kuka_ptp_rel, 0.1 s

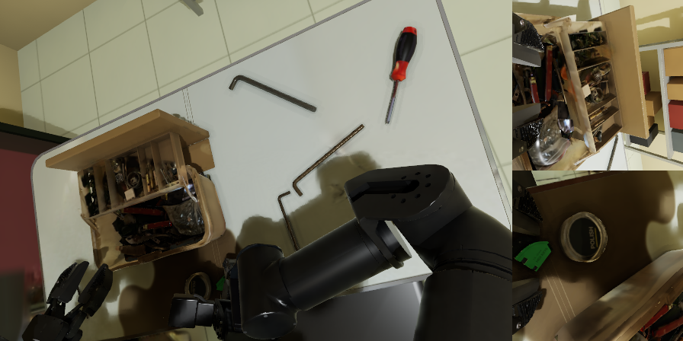R joints 128 -155 -75 -123 -76 35 -50, 171 130 12, 25 57 -79, 92 -40 0, 52. L joints -88 141 -126 -152 55 11 -1, 271 324 195, 78 -24 -57, -29 -96 0, 45. Camera 230 -273 727, 22 34 -92, -23 -89 -38

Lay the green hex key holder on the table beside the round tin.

R: PTP_REL {A1 -0.41, A2 0.14, A3 -0.40, A4 -0.94, A5 -1.14, A6 0.48, A7 -0.93}
R: GRIP(52.9)
L: GRIP(45.7)
